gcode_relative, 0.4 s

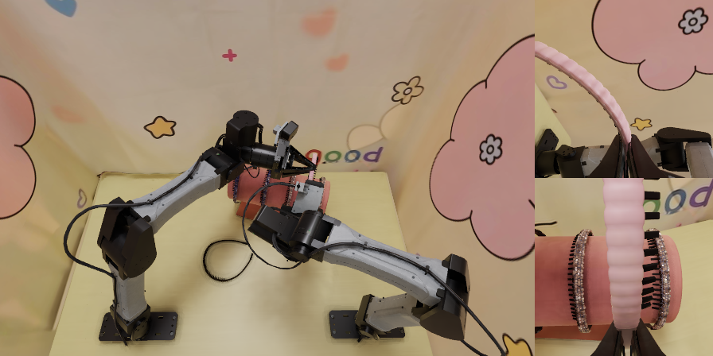R 246 -131 249, 80 -23 -56, -27 -96 1, 8. L 307 -138 331, -21 -97 -10, -19 -6 98, 5. Camera -98 -22 912, 54 -2 -84, -1 -100 2

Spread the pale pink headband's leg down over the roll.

T1 G91 G1 X-1.1 Y0.8 Z-1.6 A0.8 B0.9 C0.1 S0.0
T2 G91 G1 X-1.4 Y-0.9 Z0.7 A0.0 B0.2 C-0.7 S35.6
